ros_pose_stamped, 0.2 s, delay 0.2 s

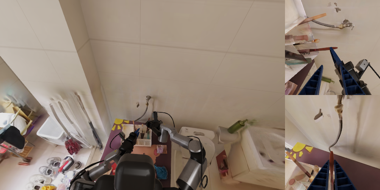R 601 -99 176, 71 36 -60, 31 -93 -19, 9. L 476 -15 213, 89 -38 -24, 25 -3 97, 35. Camera -69 -50 1229, 68 2 -73, 6 -100 3
right_pose: {position: {x: 0.6006, y: -0.0991, z: 0.1765}, orientation: {x: -0.889, y: -0.104, z: -0.417, w: 0.155}}
right_gripper: {position: 0.0095}
left_pose: {position: {x: 0.4756, y: -0.0149, z: 0.2130}, orientation: {x: 0.642, y: 0.456, z: 0.322, w: 0.526}}
left_gripper: {position: 0.0354}

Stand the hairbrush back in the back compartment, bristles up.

right_pose: {position: {x: 0.6215, y: -0.1342, z: 0.2561}, orientation: {x: -0.880, y: -0.017, z: -0.421, w: 0.219}}
right_gripper: {position: 0.0000}
left_pose: {position: {x: 0.4754, y: -0.0168, z: 0.2124}, orientation: {x: 0.642, y: 0.456, z: 0.322, w: 0.526}}
left_gripper: {position: 0.0352}
